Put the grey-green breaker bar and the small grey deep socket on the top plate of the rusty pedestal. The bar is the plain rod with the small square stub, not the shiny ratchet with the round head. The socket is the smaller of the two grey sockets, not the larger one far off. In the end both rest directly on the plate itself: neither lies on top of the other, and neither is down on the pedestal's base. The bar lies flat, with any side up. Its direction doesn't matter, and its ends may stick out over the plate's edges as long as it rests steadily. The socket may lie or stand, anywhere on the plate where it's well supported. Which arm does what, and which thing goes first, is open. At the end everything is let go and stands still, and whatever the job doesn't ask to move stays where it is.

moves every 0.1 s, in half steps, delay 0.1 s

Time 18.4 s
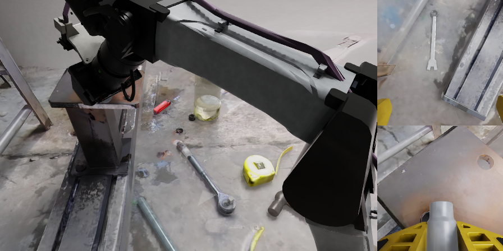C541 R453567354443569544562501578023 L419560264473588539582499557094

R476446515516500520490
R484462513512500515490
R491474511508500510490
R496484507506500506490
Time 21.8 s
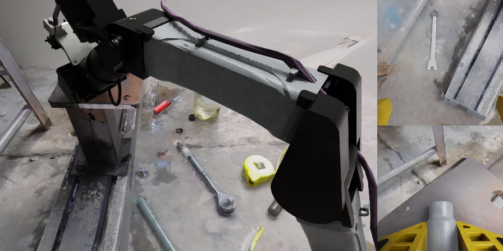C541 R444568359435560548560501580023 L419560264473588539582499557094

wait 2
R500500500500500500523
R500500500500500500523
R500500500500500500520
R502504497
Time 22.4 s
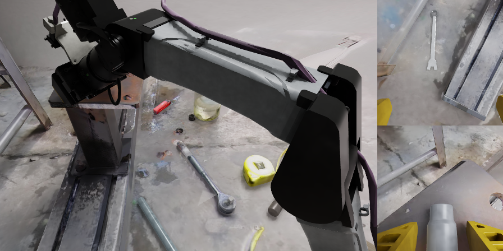C541 R443567360435559548560501580044 L419560264473588539582499557094

R502506497
R502506497
R512490489
R523472479
R541444467
R555412457
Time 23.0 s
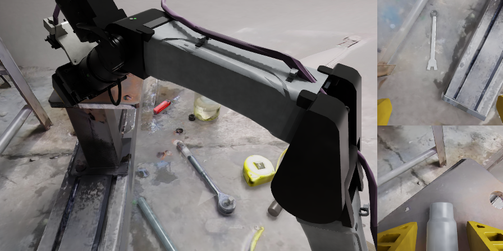C541 R444568359436560548560501580044 L419560264473588539582499557094

R571410439500506500500
R579418428501512503500
R586444421498516499500
R564470437497514498500
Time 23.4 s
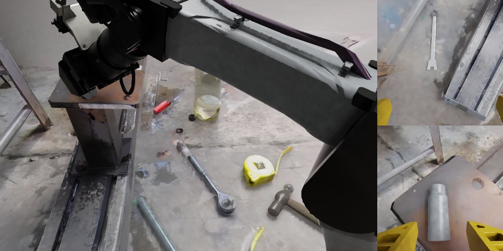C541 R453558353437560550563501578044 L419560264473588539582499557094

R553504442496514495500
R555532443494518494500
R562544436494520494500
R546514449500518500500
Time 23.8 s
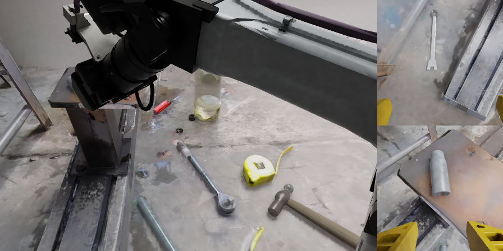C541 R462562343444565551568501574044 L419560264473588539582499557094

R539504459504520508500
R536514464504522508500
R543540457502522504500
R532528466502518504500
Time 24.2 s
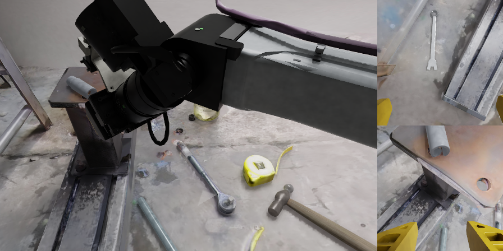C541 R469568335449567554573500568044 L419560264473588539582499557094

R528530473504518505500
R524532475504520508500
R528550468504520505500
R522534474503516507500
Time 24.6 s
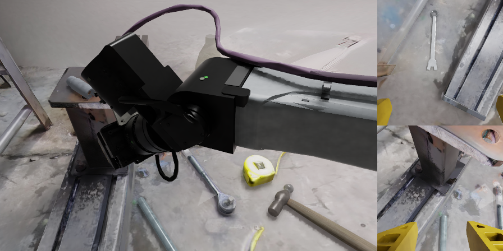C541 R473579330455569557578500563044 L419560264473588539582499557094

R522534478504512508500
R521536480506510509500
R522550474506508509500
R514536478506506509500
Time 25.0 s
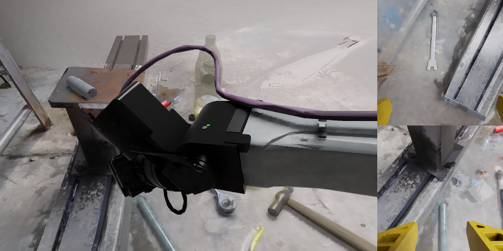C541 R477590326458570558581499559044 L419560264473588539582499557094

R513536480508504510500
R513536480508504510500
R519548474508502510500
R513534480506502509500
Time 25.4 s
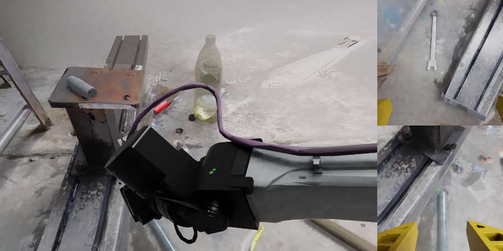C541 R480601322459570559581499558044 L419560264473588539582499557094

R516536479506504509500
R516536479507504512500
R522548474508504510500
R519536479506504509500
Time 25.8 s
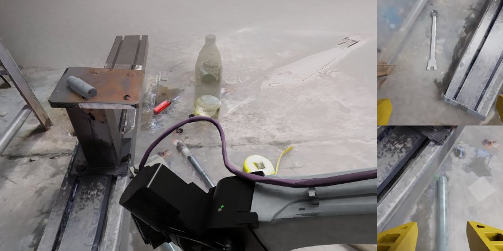C541 R484611317458570558581499559044 L419560264473588539582499557094

R512524482508504510500
R509514487507504512500
R512518486506504509500
R512516489506504506500
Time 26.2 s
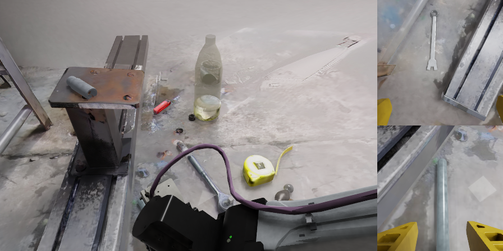C541 R487619314458569559581500558044 L419560264473588539582499557094

R508510491506502506500
R507506493506502506500
R509508494505502503500
R510508492505502503500
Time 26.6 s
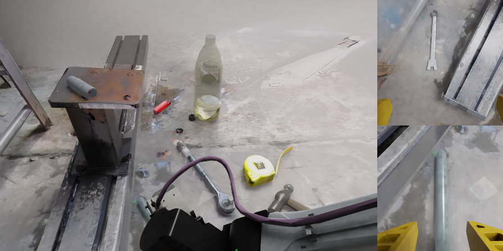C541 R488622312456568559581501558044 L419560264473588539582499557094

R510508492
R510510492
R508506496
R507502497
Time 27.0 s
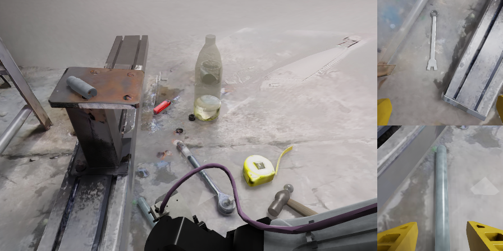C541 R489624311456567559581502558044 L419560264473588539582499557094

R507502497
R507502497
R507502497
R508502498
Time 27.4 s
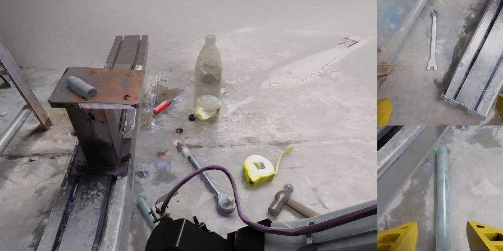C541 R489624311455566560581503558044 L419560264473588539582499557094

R507502500
R504502501
hold
hold
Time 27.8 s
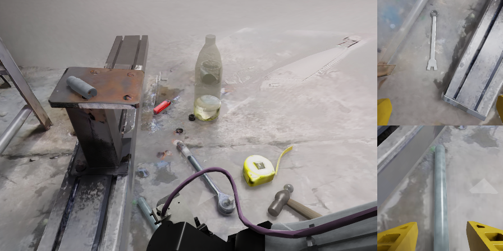C541 R490624311456566561582501558044 L419560264473588539582499557094

hold
R492518512
R487532523
R486534524
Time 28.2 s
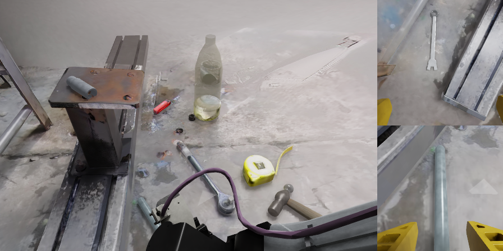C541 R489626311456566561582501557044 L419560264473588539582499557094

R484530523499500502500
R479518520
R478518519
R482516517
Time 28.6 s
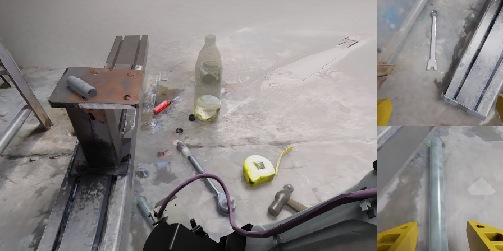C541 R488631314458566562583500556044 L419560264473588539582499557094

R482514512
R483512511
R486514510
R488516511
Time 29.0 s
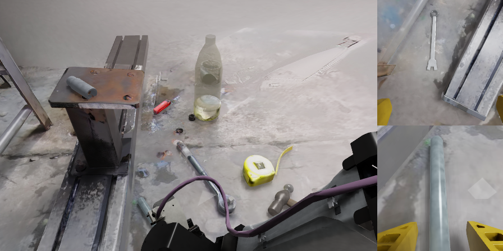C541 R487634316458566562583500556044 L419560264473588539582499557094

R491516511
R493512507
R494506506
R495502504
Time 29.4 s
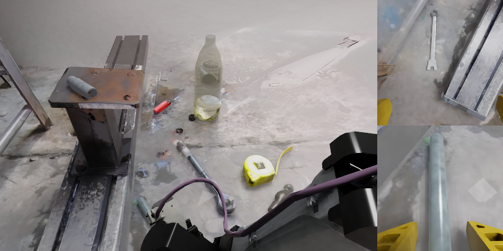C541 R486636317457565562583501556044 L419560264473588539582499557094

R496504502
R498504503
R498504503
R499504502
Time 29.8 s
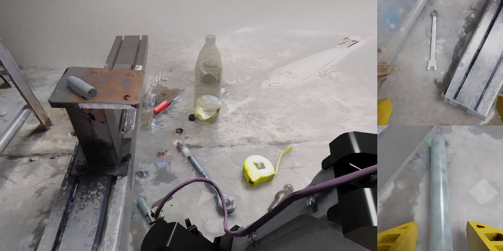C541 R485636317457565562583501556044 L419560264473588539582499557094

R497504501
hold
hold
hold
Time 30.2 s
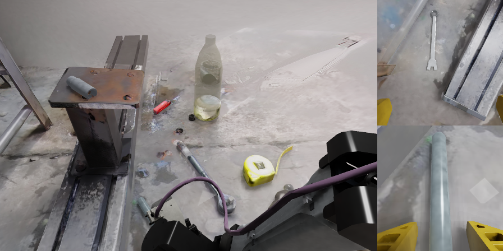C541 R485637317456566561582501557044 L419560264473588539582499557094

hold
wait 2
R499498502500502500460
R499498502500502500460
R499498502500502500475
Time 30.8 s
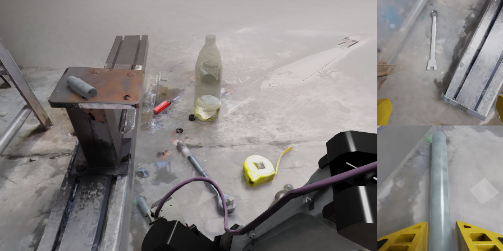C541 R485637317456566561582501558022 L419560264473588539582499557094

R500498500500502500481
R500498500501502498481
R499498502501502498481
R499482502
R500466500
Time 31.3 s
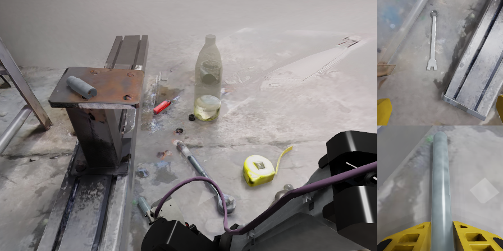C541 R485637317456566561582501558019 L419560264473588539582499557094

R502442501
R502418501
R493400503503500509490
R481388507504500515490
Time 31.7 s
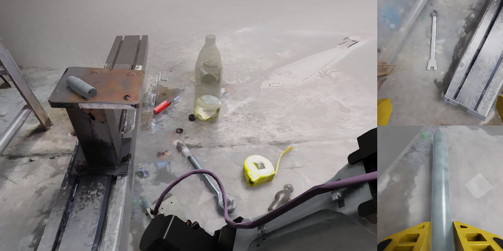C541 R488633316461571559582497557019 L419560264473588539582499557094

R478410507506500516490
R481438507506500513490
R484460506504500512490
R484464506504500512490
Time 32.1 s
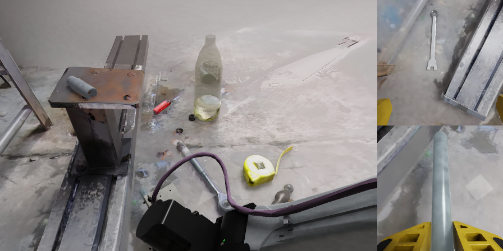C541 R488625316461570559582497558019 L419560264473588539582499557094

R477458509506500516490
R474454509507502519490
R473454511507502519490
R474460509508502517490
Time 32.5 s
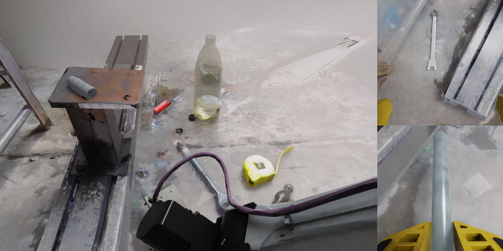C541 R488625316461571559582497558019 L419560264473588539582499557094

R481472507506502513490
R491486503504502508490
R498496503
R501498503
